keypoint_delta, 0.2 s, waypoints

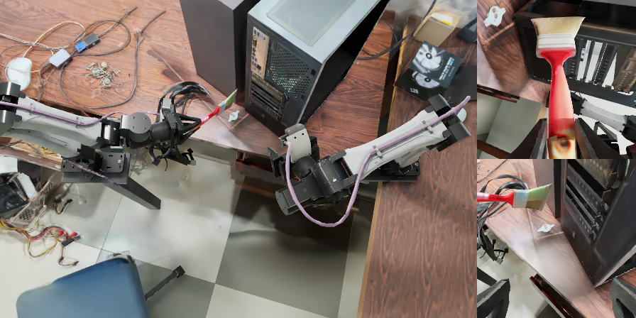R 115 757 281, -38 51 77, 90 0 44, 74. L -129 822 370, 87 31 38, 22 -94 26, 19. Camera 979, -1 95 30, 100 1 0

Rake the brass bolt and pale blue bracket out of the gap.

R500500500496500498504500502 L523500518496522490503486501
